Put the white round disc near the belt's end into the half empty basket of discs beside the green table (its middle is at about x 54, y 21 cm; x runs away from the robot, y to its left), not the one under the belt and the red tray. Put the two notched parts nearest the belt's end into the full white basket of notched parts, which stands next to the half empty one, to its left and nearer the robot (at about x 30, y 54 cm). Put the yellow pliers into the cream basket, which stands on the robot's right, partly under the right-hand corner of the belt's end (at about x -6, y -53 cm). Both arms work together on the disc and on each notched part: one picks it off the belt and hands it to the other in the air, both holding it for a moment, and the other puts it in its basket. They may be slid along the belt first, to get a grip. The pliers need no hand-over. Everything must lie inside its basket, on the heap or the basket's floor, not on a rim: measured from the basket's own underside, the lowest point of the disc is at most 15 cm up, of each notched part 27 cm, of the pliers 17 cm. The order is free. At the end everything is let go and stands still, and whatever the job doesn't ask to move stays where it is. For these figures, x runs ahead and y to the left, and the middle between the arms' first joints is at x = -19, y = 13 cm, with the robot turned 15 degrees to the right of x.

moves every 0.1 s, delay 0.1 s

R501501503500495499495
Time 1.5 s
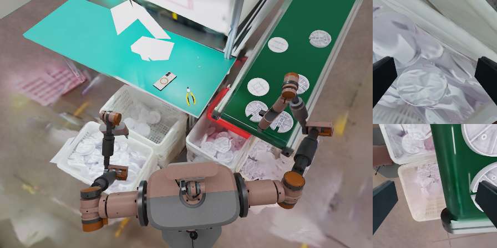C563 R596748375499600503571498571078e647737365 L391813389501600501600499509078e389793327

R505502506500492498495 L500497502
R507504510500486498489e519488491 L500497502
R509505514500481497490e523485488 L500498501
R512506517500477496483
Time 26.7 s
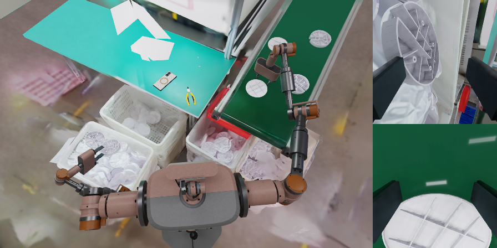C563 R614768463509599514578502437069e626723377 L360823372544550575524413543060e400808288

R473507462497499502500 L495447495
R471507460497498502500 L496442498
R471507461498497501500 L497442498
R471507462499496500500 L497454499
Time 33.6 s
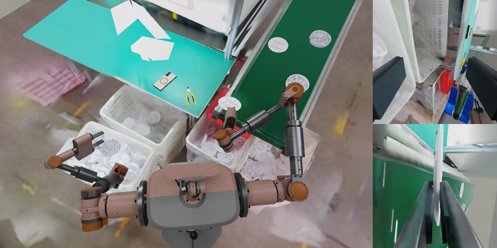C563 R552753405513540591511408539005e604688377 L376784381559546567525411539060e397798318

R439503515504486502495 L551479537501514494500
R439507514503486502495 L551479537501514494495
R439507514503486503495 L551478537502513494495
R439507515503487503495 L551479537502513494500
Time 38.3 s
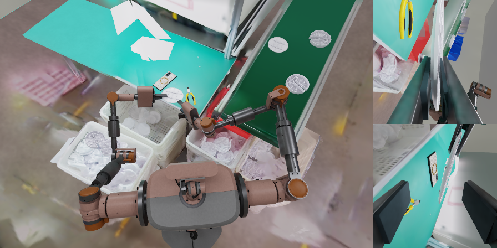C563 R488761417450542575471410531052e598698380 L467762433595526520521405524007e401778345

R516512528493479472505 L484511501492487519493
R515511526494481474507 L483510501492485521493
R510504519496490485505 L490505499496492513493
R508505516496491486500e497500500 L490505499496492513493
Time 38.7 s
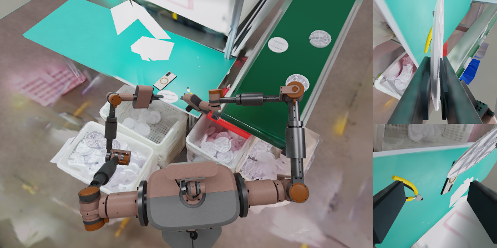C563 R495766428452567556431432523062e604681374 L460767434581550532537416539007e393778345

R506506511497490487500e500509504 L494505500496494509493e485492503
R508509516494488483505 L492505500496492513493e485488507
R511513520493481474505 L485510500492487518493
R512515524492480472507 L483510500491486522493
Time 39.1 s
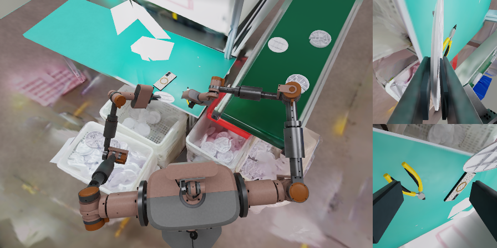C563 R498769433462581544412454508067e600683375 L455769435565566538544427552007e390774348

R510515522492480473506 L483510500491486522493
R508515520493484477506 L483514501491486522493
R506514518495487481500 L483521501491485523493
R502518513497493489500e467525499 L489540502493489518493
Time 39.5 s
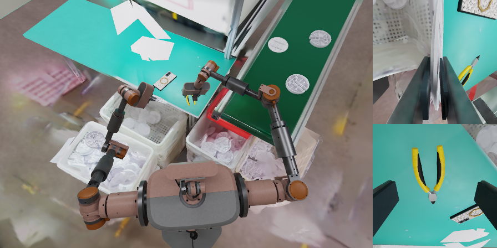C563 R504775443485595527402489484076e584693378 L447774436532587539550450571007e392766354

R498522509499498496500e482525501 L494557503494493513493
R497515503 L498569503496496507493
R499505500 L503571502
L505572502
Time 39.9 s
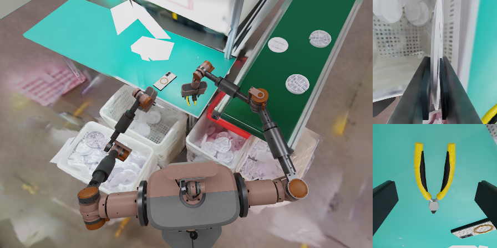C563 R504782445491597524402496479077e575700378 L445793438513592537549462579007e395768353

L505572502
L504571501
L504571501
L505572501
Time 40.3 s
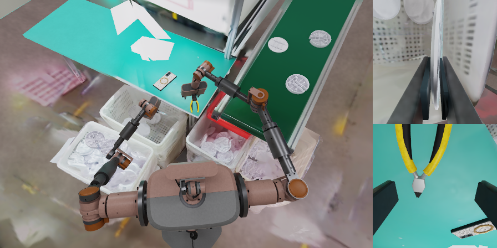C563 R504782445491597524402496479077e575700378 L446820440513592537549462579007e396777347

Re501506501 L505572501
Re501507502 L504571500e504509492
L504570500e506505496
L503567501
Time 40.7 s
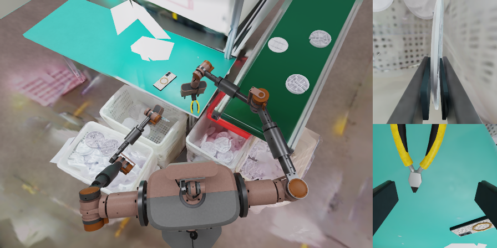C563 R503781446490596525402496479077e575701378 L448847442513592536549462578007e400782343

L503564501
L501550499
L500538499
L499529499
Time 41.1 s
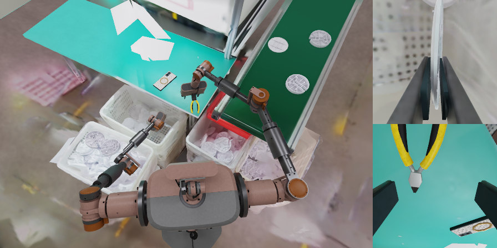C563 R503781446490596525402496479077e575701378 L450870442513593535549463579007e406783343

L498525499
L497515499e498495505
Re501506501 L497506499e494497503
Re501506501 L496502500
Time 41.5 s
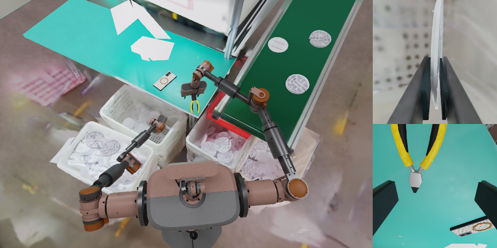C563 R503781446490596525402496479077e575702378 L451877441513593535550464579007e409781344

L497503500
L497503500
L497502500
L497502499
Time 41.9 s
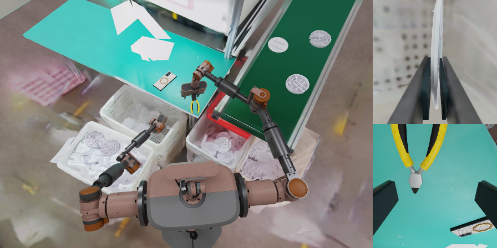C563 R503781445490596525402496479077e576703378 L450877442513593535550463579007e409781344

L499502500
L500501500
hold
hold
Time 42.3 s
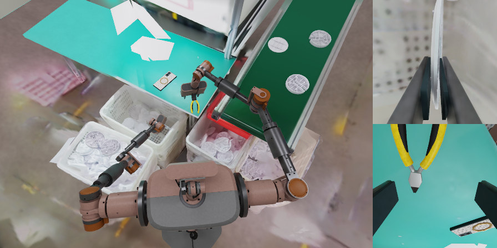C563 R503781446490596525402496479077e576703378 L450878442513593535550463579007e408781344

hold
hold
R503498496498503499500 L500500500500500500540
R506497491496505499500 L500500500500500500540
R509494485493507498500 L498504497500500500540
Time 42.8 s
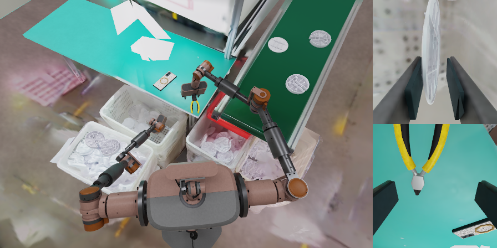C563 R504781444492597523402496482077e576703378 L450878442513593535550463579033e408781344

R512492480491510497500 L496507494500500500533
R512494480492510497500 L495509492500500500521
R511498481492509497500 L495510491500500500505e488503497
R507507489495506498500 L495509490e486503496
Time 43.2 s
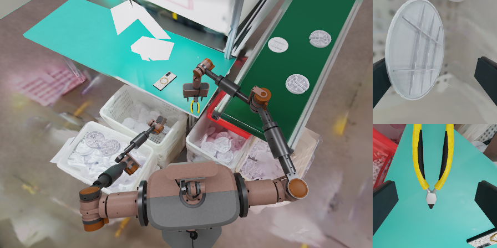C563 R509779436498599512400498496077e576702378 L448880440513592536549463579077e406782343

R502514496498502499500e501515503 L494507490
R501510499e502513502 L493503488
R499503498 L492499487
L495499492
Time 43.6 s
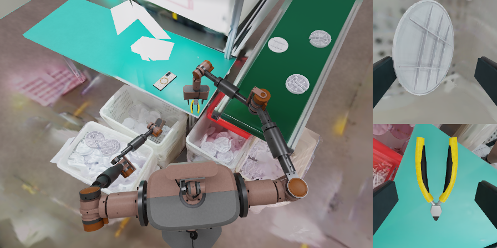C563 R510783434499600509400500499077e575705378 L446881436513592536549462578077e401785340

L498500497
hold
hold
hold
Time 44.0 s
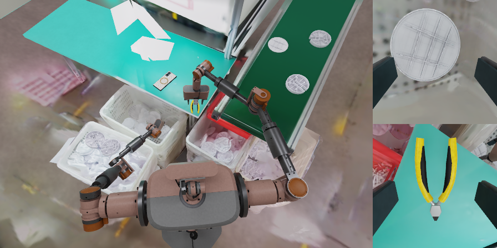C563 R509783434499600509400499499077e575705378 L445881435513592536549462578077e398786339

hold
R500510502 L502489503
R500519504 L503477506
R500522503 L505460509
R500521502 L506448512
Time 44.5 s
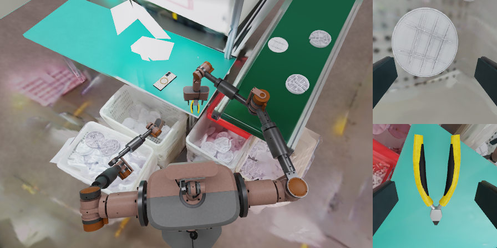C563 R510787435499600509400499499077e575707379 L446876435513593535550463579077e397785339

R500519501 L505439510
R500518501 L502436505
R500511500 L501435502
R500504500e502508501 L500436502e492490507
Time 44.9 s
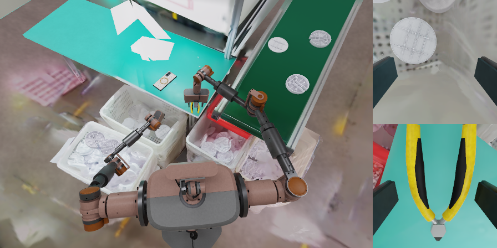C563 R510794436499600509400499500077e575711379 L447852437513593535550463579077e392781343

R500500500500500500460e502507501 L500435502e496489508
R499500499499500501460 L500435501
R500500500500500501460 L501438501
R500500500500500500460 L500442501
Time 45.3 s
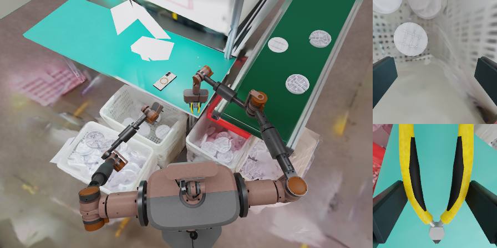C563 R510794436499600509400499500058e574713379 L447827437513593535550463579077e390776347

R500500500500499500460 L500456501
R500500500500500500460 L500468502
L500484501
L500494501
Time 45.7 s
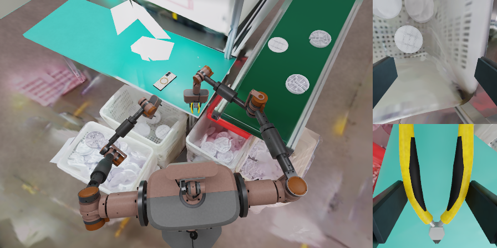C563 R510794436499600509400499499058e575713379 L447811438513593536550463578077e389770351

L500499500
hold
R500487500
R500473500
R502453498500501500490
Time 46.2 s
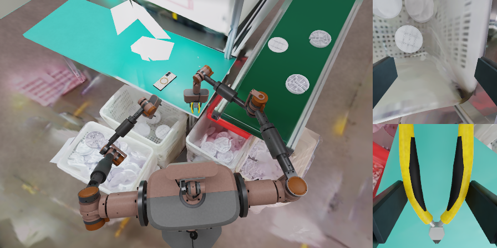C563 R510792436500600509400500499058e575711379 L447810438513593535550463578077e389770351

R505441495501503500490
R517444481503509499490
R529452468504515498490
R539467458505518496490e552482504
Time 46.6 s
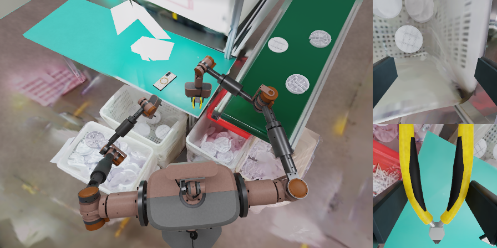C563 R514771430501599510401500511058e582700379 L447810438513593535550463578077e389770351

R544477454506520495490e549488502
R543487450506520496490
R542492448506521496490
R539503445506522495490
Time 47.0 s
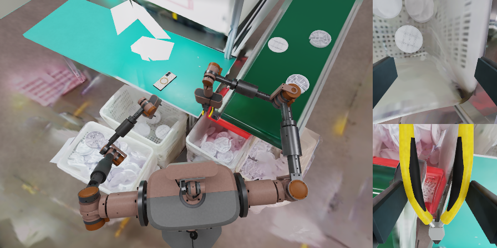C563 R530763410512598516410504543058e600694379 L447810438513593535550463578077e389770351

R536510443506522495490
R531520443505521495490
R527527444505521495490e500516504
R525531444505521495490e494523506
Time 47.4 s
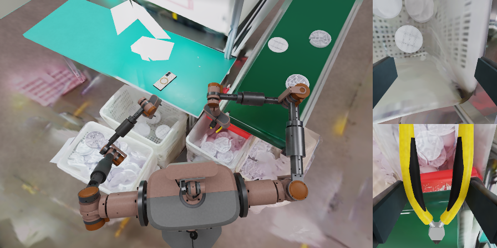C563 R544768386524596517431504572058e607693378 L447810438513593535550463578077e389770351

R524533444504520495490
R527535447501515495490
R532536450499512494490
R539536457494507493490
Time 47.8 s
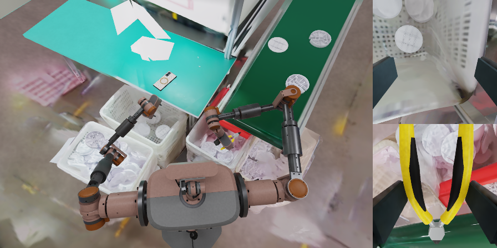C563 R554782364535593513456504589058e605702380 L447810438513593535550463578077e389770351

R544537462489501492490
R550537471484496492490e532538499
R555536477480491492490e541538495
R557535483478488492490
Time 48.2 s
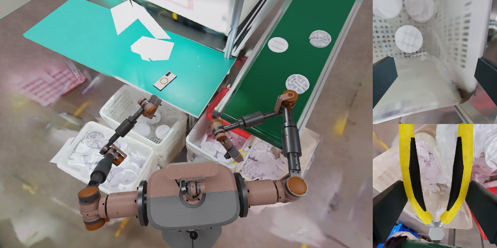C563 R571796350544590498454525585058e613714380 L447810438513593535550463578077e389770351

R557534486477486492490
R558535488478487493490
R558536488480488494490
R556540488487490498490
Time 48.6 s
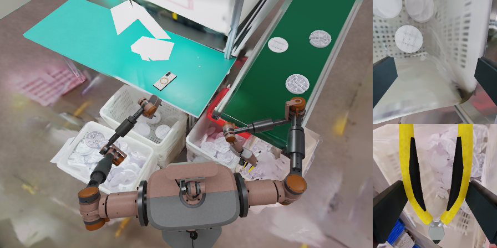C563 R594811344554582481441553560058e630725375 L447810438513593535550463578077e389770351

R553543488493492501490
R548547488502497508490
R544550488509500513490e563505461
R537547489516503516490
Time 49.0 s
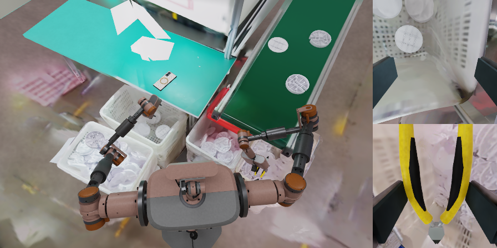C563 R613830340550585483432551553058e648729365 L447810438513593535550463578077e389770351

R531544489520506518490
R527542489520506520490
R528542489520506520490
R523546493519509519490
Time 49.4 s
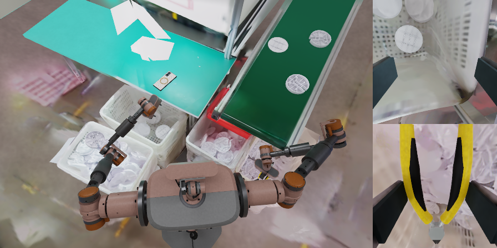C563 R624848338525597508428513568058e671729344 L447810438513593535550463578077e389770351

R518549495517510519490
R504550503511512517490
R493550509505513515490
R490541513503512512490
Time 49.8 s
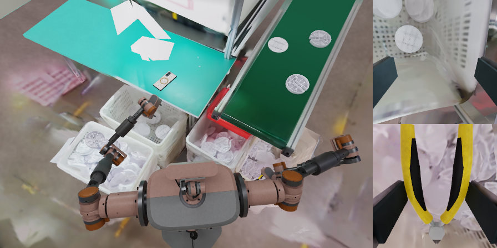C563 R628868338502596526443480580058e680733328 L447810438513593535550463578077e389770351

R488531511502509509490
R491523508502507507490
R492519507502505506490
R496510504501502503490
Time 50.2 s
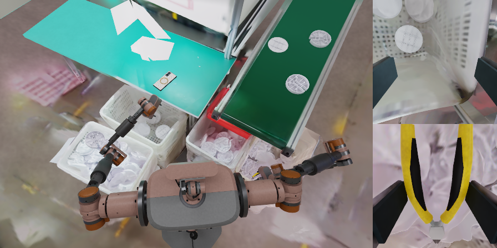C563 R624880343494595531458470585058e677742328 L447810438513593535550463578077e389770351

R499503501
hold
hold
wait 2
R500500501500500500518
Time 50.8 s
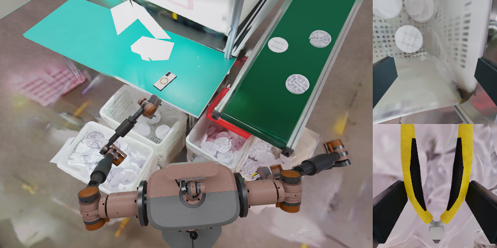C563 R622882343492595531459468586058e677744327 L447810438513593535550463578077e389770351

R500500501500500500518
R500500500500500500513
hold
hold
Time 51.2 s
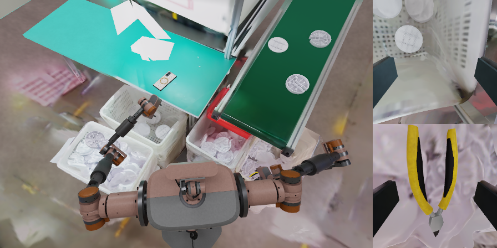C563 R622882343492595531459468586075e677744327 L447810438513593535550463578077e389770351

hold
R503492497499498497500
R506484493498495494500
R510470489497491491500
R513461486496488488500
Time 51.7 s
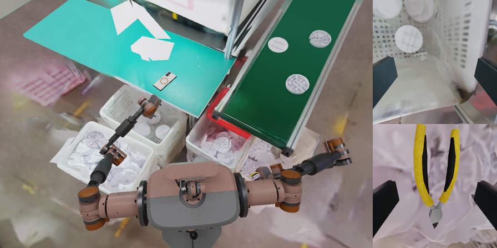C563 R624877341496596529451473583075e677741329 L447810438513593535550463578077e389770351

R509452486492487484500
R505446488489486481500
R495446495485488481500
R486449501483490482500
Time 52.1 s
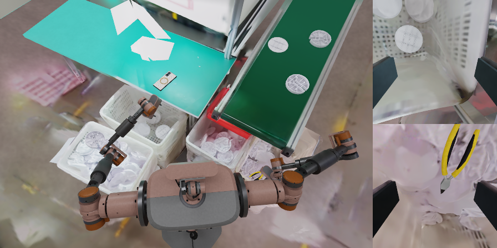C563 R629858335516598515432500573076e677730334 L447810438513593535550463578077e389770351

R481457506484493484500
R480464508485495485500
R483475507488496490500
R487483506492497493500
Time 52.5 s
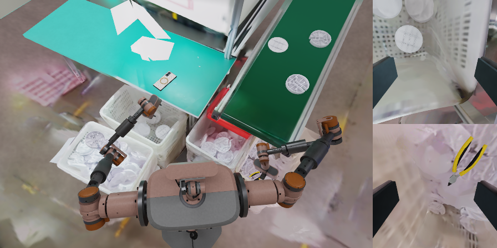C563 R622841335536593495428531562076e665728351 L447810438513593535550463578077e389770351

R493492503497499497500e485497514
R498498502e494496506
hold
hold
